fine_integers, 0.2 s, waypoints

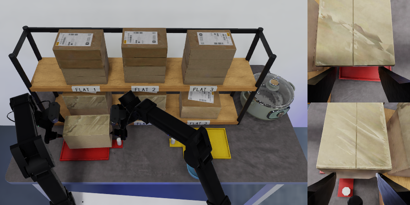R 330 154 157, 7 67 -74, 98 8 16, 65. L 306 366 163, 19 -45 -87, -98 -8 -17, 65. Camera -246 -16 1084, 61 -1 -79, 2 -100 2
33003,15391,15726,-16983,-19635,-8230,6522,30575,36620,16315,20639,-19800,6922,6501

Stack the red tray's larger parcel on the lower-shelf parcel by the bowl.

31797,14471,19531,-15185,-19791,-10037,6558,31241,30293,19469,19605,-19449,9442,6602
